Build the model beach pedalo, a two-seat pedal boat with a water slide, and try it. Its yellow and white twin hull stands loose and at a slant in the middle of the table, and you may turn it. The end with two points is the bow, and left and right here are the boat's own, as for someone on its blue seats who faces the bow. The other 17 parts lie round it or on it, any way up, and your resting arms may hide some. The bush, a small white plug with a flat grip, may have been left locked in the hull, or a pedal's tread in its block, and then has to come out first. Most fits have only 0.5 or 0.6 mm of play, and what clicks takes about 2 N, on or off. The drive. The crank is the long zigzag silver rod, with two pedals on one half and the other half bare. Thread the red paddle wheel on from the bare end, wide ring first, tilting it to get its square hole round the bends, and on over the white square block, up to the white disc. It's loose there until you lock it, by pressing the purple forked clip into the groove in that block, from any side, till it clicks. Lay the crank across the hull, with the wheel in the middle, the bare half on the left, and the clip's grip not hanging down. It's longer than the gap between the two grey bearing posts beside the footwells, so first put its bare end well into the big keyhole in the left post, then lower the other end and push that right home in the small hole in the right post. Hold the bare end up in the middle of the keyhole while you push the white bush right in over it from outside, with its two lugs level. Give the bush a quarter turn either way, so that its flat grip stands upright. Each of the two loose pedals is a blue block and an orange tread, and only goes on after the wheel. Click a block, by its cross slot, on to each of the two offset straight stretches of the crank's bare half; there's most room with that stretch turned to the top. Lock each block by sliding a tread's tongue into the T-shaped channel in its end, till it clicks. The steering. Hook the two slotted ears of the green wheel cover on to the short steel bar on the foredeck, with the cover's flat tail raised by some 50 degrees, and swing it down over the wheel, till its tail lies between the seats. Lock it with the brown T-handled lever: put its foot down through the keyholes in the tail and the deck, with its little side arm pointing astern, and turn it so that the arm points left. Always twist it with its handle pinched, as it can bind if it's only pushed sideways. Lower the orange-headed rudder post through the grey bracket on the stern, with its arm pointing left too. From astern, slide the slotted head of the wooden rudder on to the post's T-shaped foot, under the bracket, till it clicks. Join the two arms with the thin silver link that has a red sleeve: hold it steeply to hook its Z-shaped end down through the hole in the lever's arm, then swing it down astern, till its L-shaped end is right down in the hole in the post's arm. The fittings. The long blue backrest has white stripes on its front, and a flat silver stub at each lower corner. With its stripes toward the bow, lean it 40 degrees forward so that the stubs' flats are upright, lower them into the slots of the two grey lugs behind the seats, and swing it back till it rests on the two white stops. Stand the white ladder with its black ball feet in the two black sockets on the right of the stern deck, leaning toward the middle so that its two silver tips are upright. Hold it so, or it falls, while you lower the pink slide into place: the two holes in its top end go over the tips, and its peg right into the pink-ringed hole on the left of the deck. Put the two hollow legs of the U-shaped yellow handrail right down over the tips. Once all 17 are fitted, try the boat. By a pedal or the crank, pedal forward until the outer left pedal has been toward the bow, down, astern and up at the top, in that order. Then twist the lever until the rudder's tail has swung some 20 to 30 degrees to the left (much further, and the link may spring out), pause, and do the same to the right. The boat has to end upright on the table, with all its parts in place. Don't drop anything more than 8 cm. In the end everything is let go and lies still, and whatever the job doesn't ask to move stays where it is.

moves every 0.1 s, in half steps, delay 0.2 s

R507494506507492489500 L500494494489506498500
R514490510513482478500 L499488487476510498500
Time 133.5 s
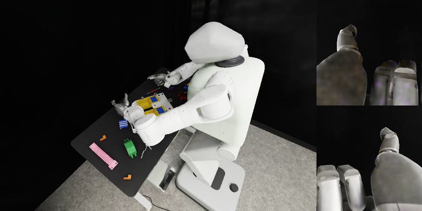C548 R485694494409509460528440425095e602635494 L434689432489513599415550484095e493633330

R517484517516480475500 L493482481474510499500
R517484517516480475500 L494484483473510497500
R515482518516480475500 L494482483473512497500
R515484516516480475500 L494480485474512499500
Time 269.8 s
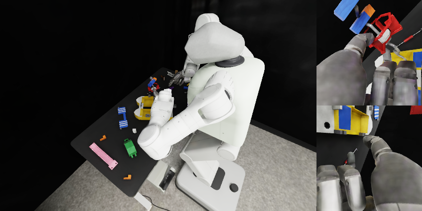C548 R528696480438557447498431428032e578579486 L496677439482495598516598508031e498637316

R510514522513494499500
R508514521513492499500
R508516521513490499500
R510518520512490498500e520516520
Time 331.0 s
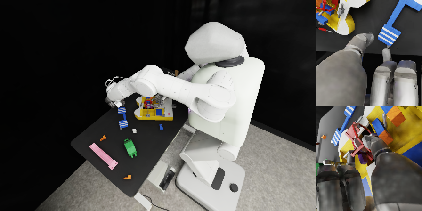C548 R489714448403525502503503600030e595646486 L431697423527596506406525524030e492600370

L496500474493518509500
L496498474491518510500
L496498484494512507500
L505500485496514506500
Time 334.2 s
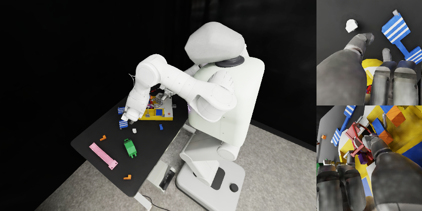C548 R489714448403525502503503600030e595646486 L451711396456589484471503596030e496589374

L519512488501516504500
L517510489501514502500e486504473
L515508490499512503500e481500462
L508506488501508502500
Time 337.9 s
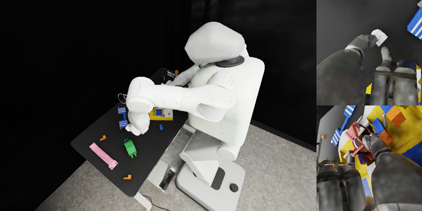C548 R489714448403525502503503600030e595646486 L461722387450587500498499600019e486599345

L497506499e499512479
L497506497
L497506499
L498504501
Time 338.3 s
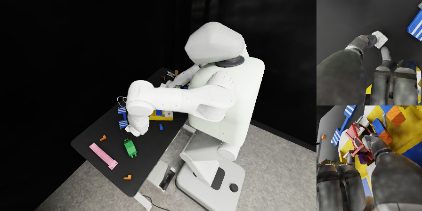C548 R489714448403525502503503600030e595646486 L460723387450587500497498600019e486601343

L498504501
L496506501
L496506501e500510489
L498506501e500510489
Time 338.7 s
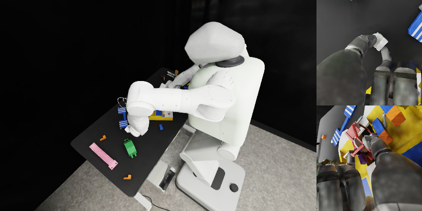C548 R489714448403525502503503600030e595646486 L459725387450587500497498600019e486602343

L497506497
L497506499
L498504501
hold
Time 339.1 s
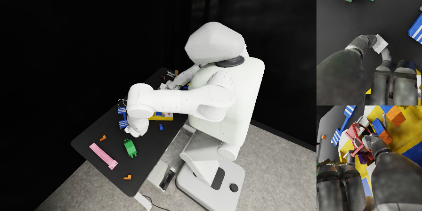C548 R489714448403525502503503600030e595646486 L458726387450587500497498600019e486604342

hold
hold
hold
L501500502501498502481
L500500500501498502481
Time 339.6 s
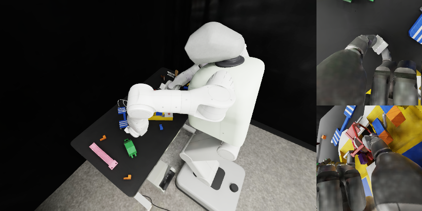C548 R489714448403525502503503600030e595646486 L458726387450587500497498600019e486604342

L500500500500500500494
L500500500500500500494
L500500500500500500494
L500496500
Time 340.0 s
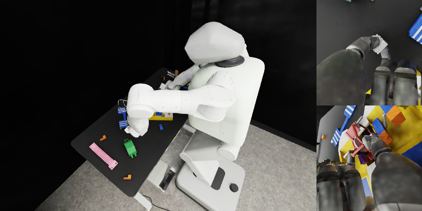C548 R489714448403525502503503600030e595646486 L458726387450587500496498600010e486604342

L500492500
L500486500
L499482498
L497476499
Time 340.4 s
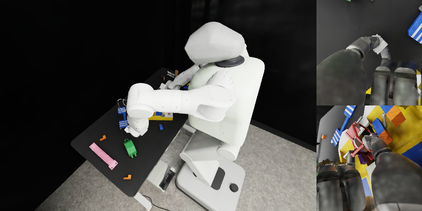C548 R489714448403525502503503600030e595646486 L459724387450587500496498600010e486602341

L498472501
L498484501
L500496500
hold
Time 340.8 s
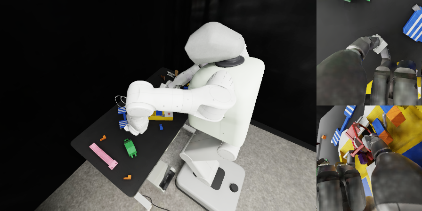C548 R489714448403525502503503600030e595646486 L458720387450587500496498600010e486599340

hold
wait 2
L503500501500488489494
L507500506500476477494
L510500509500474472494
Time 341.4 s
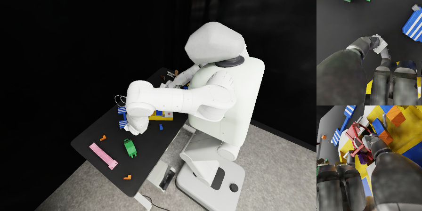C548 R489714448403525502503503600030e595646486 L459720387451587499494498600010e486599340

L510500509501474474494
L509502507501474474494
L508502505500474472494
L510500505500474472494
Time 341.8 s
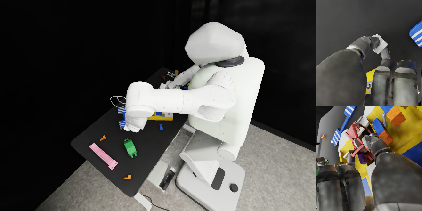C548 R489714448403525502503503600030e595646486 L461720389473596490472502596010e486599338

L511500507500474472494
L509502507500474472494
L509502507501474474494
L510502505501474474494
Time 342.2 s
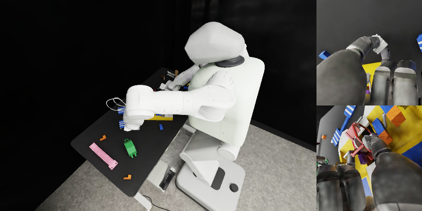C548 R489714448403525502503503600030e595646486 L463720390496599487455510589010e486601336

L510502505500474472494
L511502507500476472494
L511502507500476472494
L510502505500474472494
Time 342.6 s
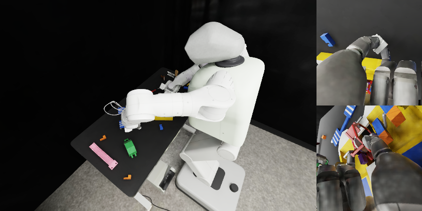C548 R489714448403525502503503600030e595646486 L465721391519598489442520579010e486604335

L511502507500474472494
L511502507500474472494
L511502507498474473494
L508502505498474473494
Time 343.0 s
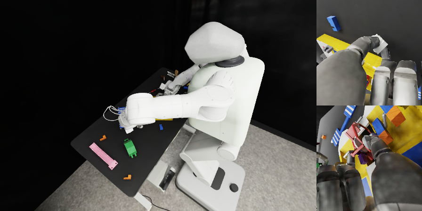C548 R489714448403525502503503600030e595646486 L467721393540591495433533566010e486608334

L509502507500474472494
L511502507500474472494
L513502506500474472494
L510502505500474472494
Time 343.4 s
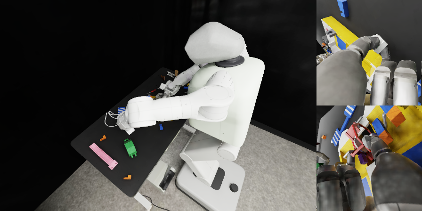C548 R489714448403525502503503600030e595646486 L469721394556583503429546554009e486612334

L510502505500474472494
L511502507501474474494
L511504507501474474494
L510504505498474473494
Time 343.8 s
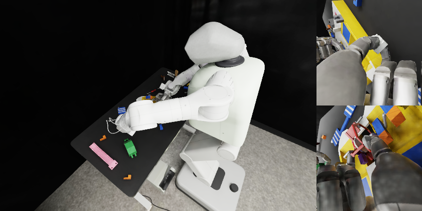C548 R489714448403525502503503600030e595646486 L471721396572568518432562538009e487617333

L510502505498474473494
L511502507500474472494
L510502505500474472494
L510502505500474472494
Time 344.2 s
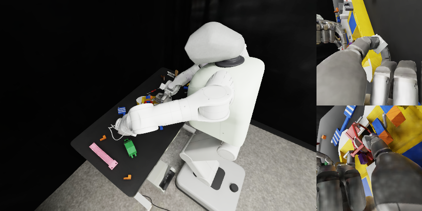C548 R489714448403525502503503600030e595646486 L473721397578554531438574526009e488620333

L511502507500474472494
L511504507500474472494
L510502505498474473494
L510502505498474473494
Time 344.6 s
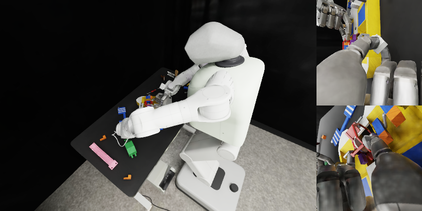C548 R489714448403525502503503600030e595646486 L475721399580535549453587514009e489625331

L511502507500474472494
L510504505500474472494
L510502505500474472494
L510502505501474474494
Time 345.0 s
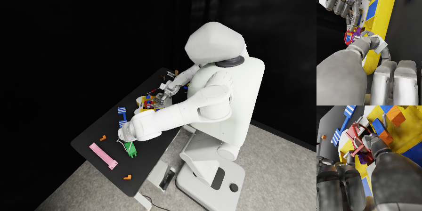C548 R489714448403525502503503600030e595646486 L477722400575521562468594507009e490627330

L511502507499474475494
L511502507498474473494
L510502505500474472494
L505502502501484485494
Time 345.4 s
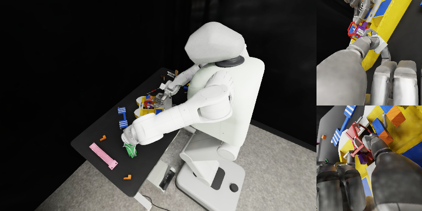C548 R489714448403525502503503600030e595646486 L479722402563505578489599502009e492630327

L501502504500494494494
L501500508
L504502509499498498494
L502500510499496498494
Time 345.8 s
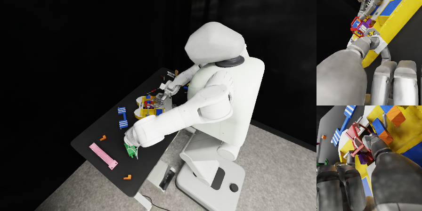C548 R489714448403525502503503600030e595646486 L480722402557500582497600502009e493631326

L501500508500496496494
L500500506
L503500507
L501500508499498498494
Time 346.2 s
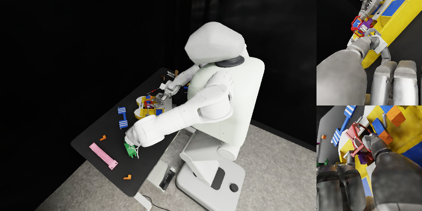C548 R489714448403525502503503600030e595646486 L480722404555499584499600502009e493632326

L500500506499496496494
L500500506
L501502508501498497494
L501502508
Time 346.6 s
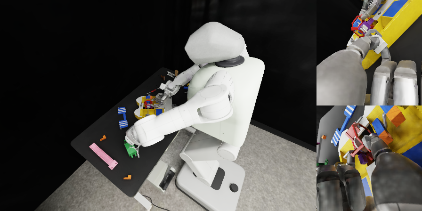C548 R489714448403525502503503600030e595646486 L481722406554498584501600501009e493632327

L502500506499498498494
L500500506499496498494
L500500504
hold
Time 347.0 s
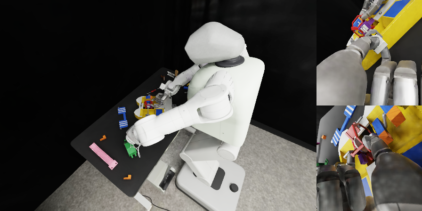C548 R489714448403525502503503600030e595646486 L481722407552497585503600501009e493632327

hold
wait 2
L501500504
L502498506497502499494
L501498504
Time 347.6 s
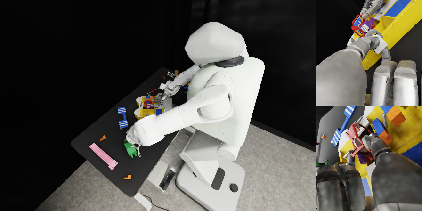C548 R489714448403525502503503600030e595646486 L481722407552497586503600501009e493632327

hold
hold
hold
L501500502
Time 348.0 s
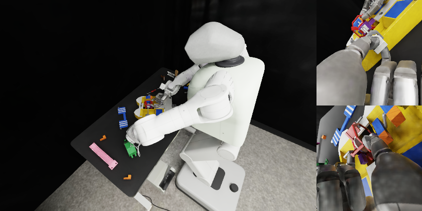C548 R489714448403525502503503600030e595646486 L481722408552498585503600500009e493632328

L500500506
L500500506
L500500506
L501500508
L501500508
L500500504
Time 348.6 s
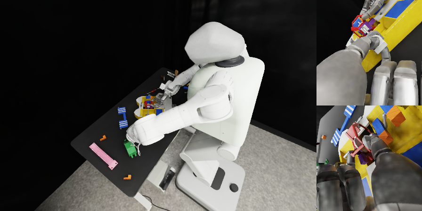C548 R489714448403525502503503600030e595646486 L481722409552498585503600500009e493632329

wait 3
L501500504
L500500506
L500500506
L500500506
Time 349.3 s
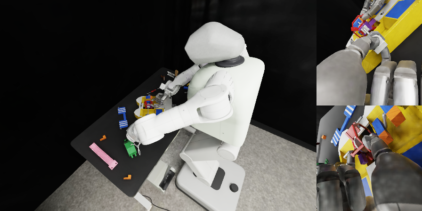C548 R489714448403525502503503600030e595646486 L481722411552498585503600500009e493633329

L500500504
L500502504
L500502506498502501494
L501500508
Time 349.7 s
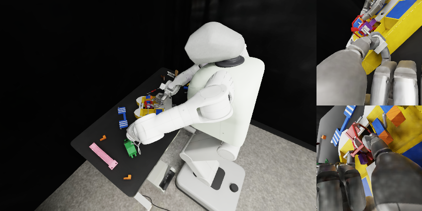C548 R489714448403525502503503600030e595646486 L481722411552498585503600500009e493633330

L501500508
L500502506
L500502506
L500500500
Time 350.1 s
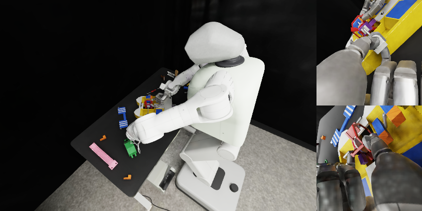C548 R489714449403525503504503600030e595646486 L481722412553499585503600500009e492633330

hold
L500500489
L500500489
L500500496
hold
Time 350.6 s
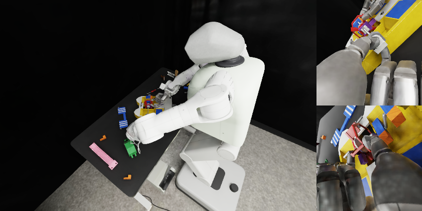C548 R489714448403525502503503600030e595646486 L481722411553499585503600499009e492633330

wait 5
L501500497
L500500494
L499500492
L499500492
hold
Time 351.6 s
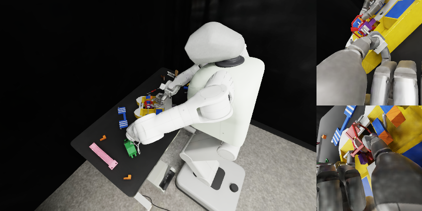C548 R489714448403525502503503600030e595646486 L481722410553499585503600499009e492632329

L500500496
L500500494
L500500494
L500500494
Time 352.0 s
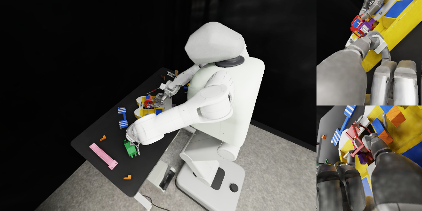C548 R489714448403525502503503600030e595646486 L481722409553499585503600499009e493632329

L499500496
hold
hold
hold
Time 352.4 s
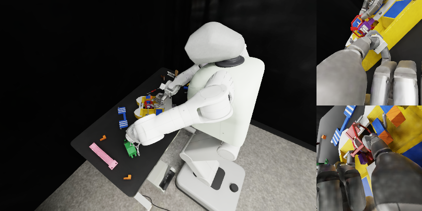C548 R489714448403525502503503600030e595646486 L481722408553499585503600499009e492632328

hold
L499500498496498500494
L499500498492498501494
hold
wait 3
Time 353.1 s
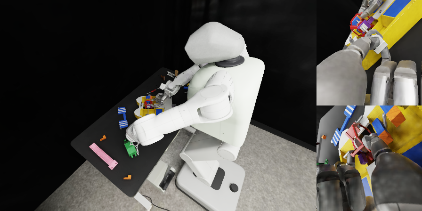C548 R489714448403525502503503600030e595646486 L481722408553502585503600496009e492631328

L501500502
L502500506
L501500508
L500500506
L500500506
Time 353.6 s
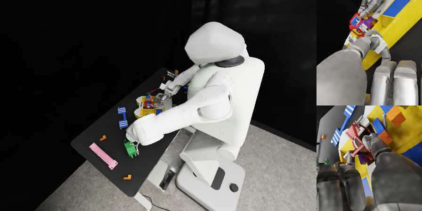C548 R489714448403525502503503600030e595646486 L481722409553502585503600496009e492631328

L500500506
L500500506
L501502504
hold
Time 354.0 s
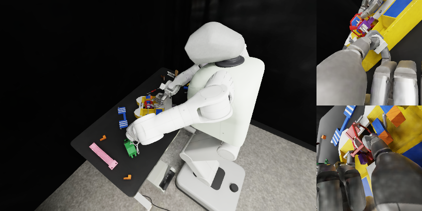C548 R489714448403525502503503600030e595646486 L481722410553502585503600496009e492631328

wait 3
L500500504
L500500506
L500500506497500499495
L500500506
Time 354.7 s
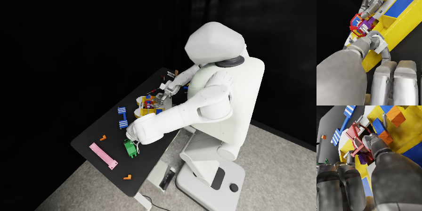C548 R489714448403525502503503600030e595646486 L481722411552502585503600496009e492631329

L500502506
L500502506
L500500506
L500500506
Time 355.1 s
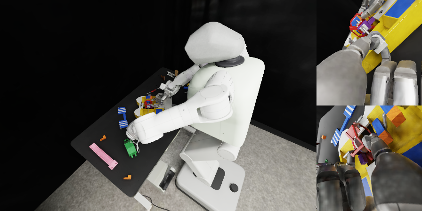C548 R489714448403525503503503600030e595646486 L481722412553502585503600495009e492631330

L501502508
L500502506
L500500500
L500500500
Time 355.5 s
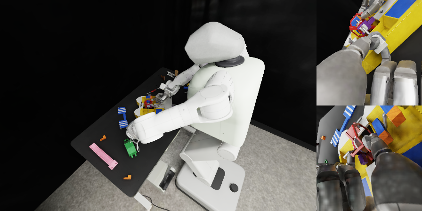C548 R489714448403525503504503600030e595646486 L481722412553503585503600495009e492631330

L500502496
L500500494
L499500485
L499500487
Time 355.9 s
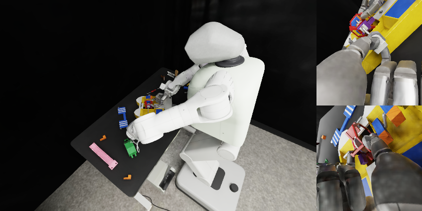C548 R489714448403525502503503600030e595646486 L481722411552503585503600495009e492631329

L500500494
R500500504
hold
hold
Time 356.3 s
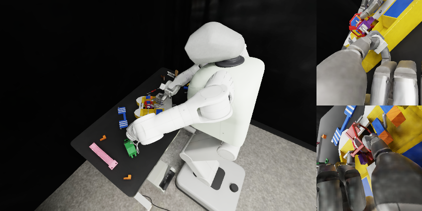C548 R489714447403525502503503600030e595646486 L481722410553503585503600495009e492631328

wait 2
L499500496
L498500494
L500500494
L500500494
L500500494
